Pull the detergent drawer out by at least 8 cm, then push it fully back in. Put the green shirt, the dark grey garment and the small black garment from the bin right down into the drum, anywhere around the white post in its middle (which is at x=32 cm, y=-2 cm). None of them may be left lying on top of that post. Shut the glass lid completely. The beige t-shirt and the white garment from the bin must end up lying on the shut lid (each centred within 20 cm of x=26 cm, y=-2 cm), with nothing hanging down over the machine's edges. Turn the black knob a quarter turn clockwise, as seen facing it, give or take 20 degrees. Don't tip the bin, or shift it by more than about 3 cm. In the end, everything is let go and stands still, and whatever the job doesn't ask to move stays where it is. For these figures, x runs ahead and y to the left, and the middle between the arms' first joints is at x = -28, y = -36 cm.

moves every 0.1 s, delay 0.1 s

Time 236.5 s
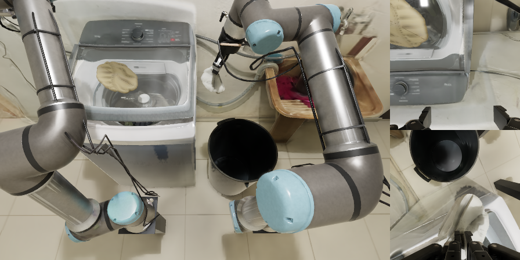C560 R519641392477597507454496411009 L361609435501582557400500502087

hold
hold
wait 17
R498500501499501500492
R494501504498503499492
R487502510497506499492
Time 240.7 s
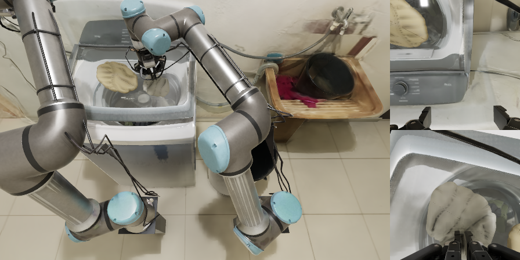C560 R454671412504600505404505473009 L361609435501582557400500502087

R498501500
hold
hold
hold
R500500500500500500535
R500500500500500500535
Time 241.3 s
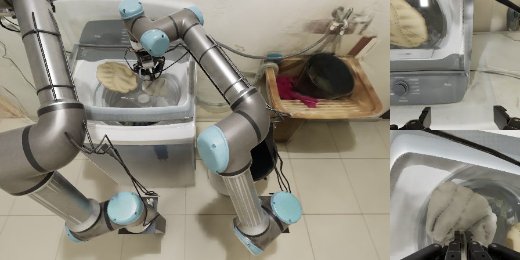C560 R453671412504600505404505473009 L361609435501582557400500502087

R500500500500500500535
R500500500500500500535
R500500500500500500523
R500500500500500500508
hold
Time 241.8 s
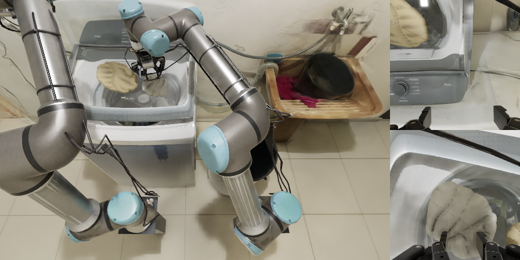C560 R453671412504600505404505473044 L361609435501582557400500502087

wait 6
R500498500
R500496500
R503484498
R506473495
R515458488500500502500
R523446483500500504500
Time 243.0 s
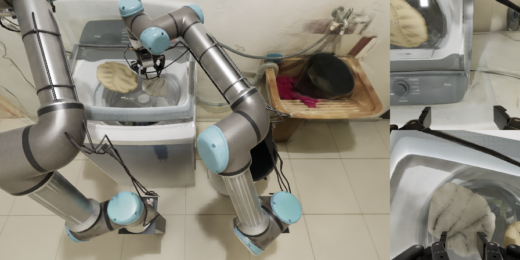C560 R454668411504600505404505473044 L361609435501582557400500502087

R532439476501500508500
R539435470502500512500
R544436466502500514500
R546438465503500516500
R547438463503500516500
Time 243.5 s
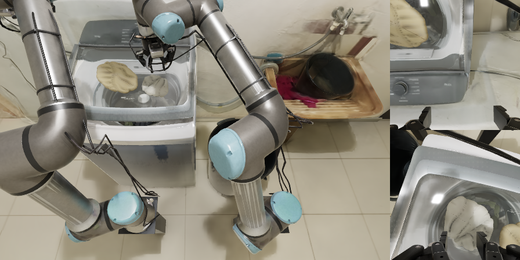C560 R463651405495600506404497473044 L361609435501582557400500502087

R547439463503500517500
R536453471503500513500
R525468480502500509500
R514482488501500505500
R507491494
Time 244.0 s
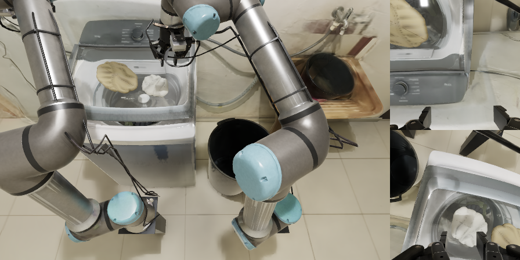C560 R475635396481598508405484473044 L361609435501582557400500502087

R503495497
R502497498
R501498499
hold
hold
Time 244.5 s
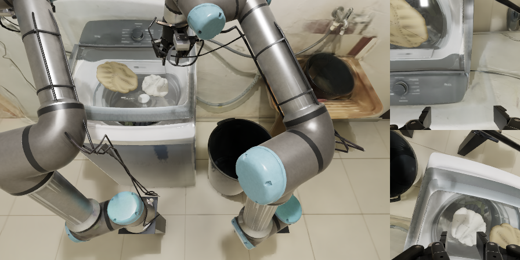C560 R477633395479597509405482473044 L361609435501582557400500502087

hold
hold
hold
hold
hold
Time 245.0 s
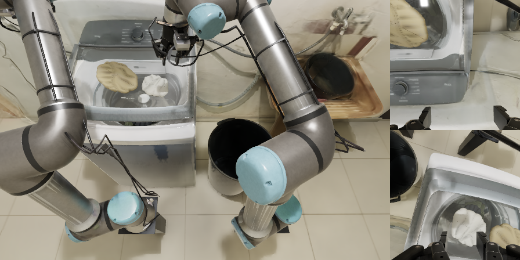C560 R477633395479597509405482473044 L361609435501582557400500502087

hold
hold
hold
hold
hold
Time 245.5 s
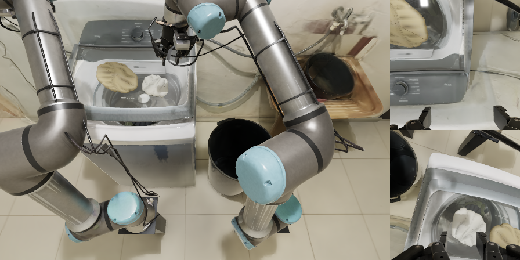C560 R477633395479597508405482473044 L361609435501582557400500502087

hold
hold
hold
hold
hold
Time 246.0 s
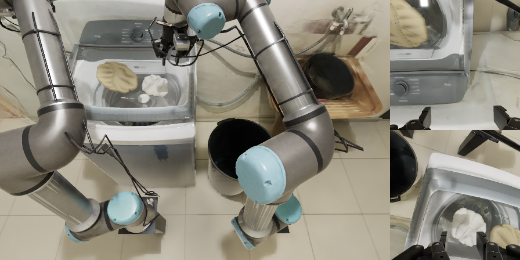C560 R477633395479597508405482473044 L361609435501582557400500502087

done
